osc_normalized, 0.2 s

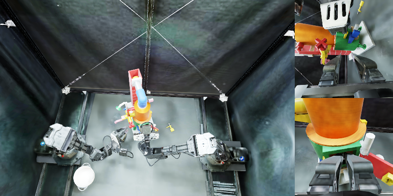R 154 -6 113, 91 11 -40, 12 -99 -1, 0. L 117 105 115, 75 -63 -18, -29 -7 -96, 32. Camera -207 7 1226, 44 -2 -90, 4 -100 4

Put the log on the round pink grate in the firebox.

[-0.029, 0.008, -0.007, 0.000, 0.000, 0.000, 1.00, 0.000, 0.000, 0.000, 0.000, 0.000, 0.000, -0.04]
